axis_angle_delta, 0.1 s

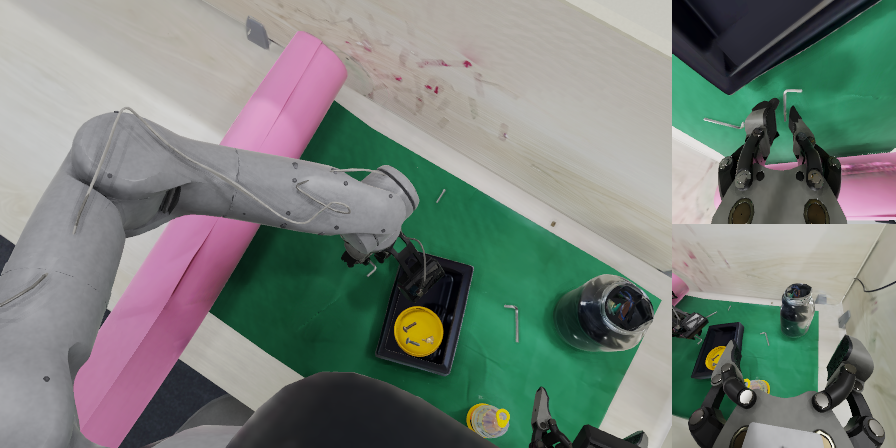R 348 -231 198, 94 17 -29, 17 -99 -2, 121. L 398 134 19, 0 -1 -100, -98 22 0, 12. Camera 175 44 1019, 23 15 -96, 56 -83 0

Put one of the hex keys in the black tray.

left position: -0.1 0.0 -0.8; rotation: 0.87 0.40 -0.28 0.2; gripper: 1.0
